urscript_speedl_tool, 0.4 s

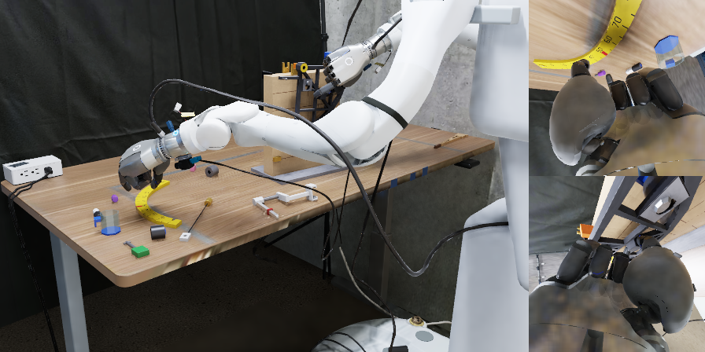R 161 263 1490, -56 49 67, 80 11 59, 19, tips -77 -149 222, -76 -177 223, -38 -138 130, -17 -140 127, 0 -149 119. L -295 437 1211, -9 94 33, -97 0 -26, 45, tips -59 143 220, -60 199 221, -22 149 125, -2 151 121, 15 158 110. Camera 496, 0 32 95, 100 0 0

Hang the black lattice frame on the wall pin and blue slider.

speedl(in_tool([0.000, 0.000, -0.001, -0.02, 0.00, 0.01]), a=5) # right
rq_move(144) # right
set_thumb([-0.013, 0.022, 0.006]) # right
set_index([-0.008, -0.021, 0.005]) # right
set_middle([0.000, 0.000, 0.000]) # right
set_ring([0.000, 0.000, 0.000]) # right
set_little([0.000, 0.000, 0.000]) # right
speedl(in_tool([0.000, 0.000, 0.000, 0.00, 0.00, 0.00]), a=5) # left
rq_move(129) # left
set_thumb([0.000, 0.000, 0.000]) # left
set_index([0.000, 0.000, 0.000]) # left
set_middle([0.000, 0.000, 0.000]) # left
set_ring([0.000, 0.000, 0.000]) # left
set_little([0.000, 0.000, 0.000]) # left
